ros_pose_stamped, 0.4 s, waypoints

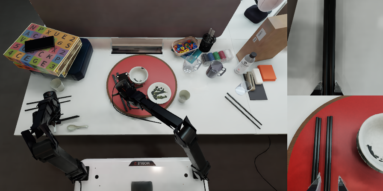R 443 83 124, 68 23 -70, 33 -94 1, 19. L 274 489 32, -11 38 -92, 97 24 -2, 11. Camera 3 1 1024, 39 -2 -92, -2 -100 1
right_pose: {position: {x: 0.4431, y: 0.0827, z: 0.1243}, orientation: {x: -0.909, y: -0.156, z: -0.383, w: 0.060}}
right_gripper: {position: 0.0186}
left_pose: {position: {x: 0.2740, y: 0.4890, z: 0.0318}, orientation: {x: -0.606, y: -0.769, z: -0.118, w: 0.165}}
left_gripper: {position: 0.0115}

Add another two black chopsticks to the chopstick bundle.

right_pose: {position: {x: 0.4430, y: 0.0824, z: 0.1246}, orientation: {x: -0.909, y: -0.149, z: -0.385, w: 0.058}}
right_gripper: {position: 0.0182}
left_pose: {position: {x: 0.2765, y: 0.4940, z: 0.0393}, orientation: {x: -0.600, y: -0.771, z: -0.130, w: 0.169}}
left_gripper: {position: 0.0000}
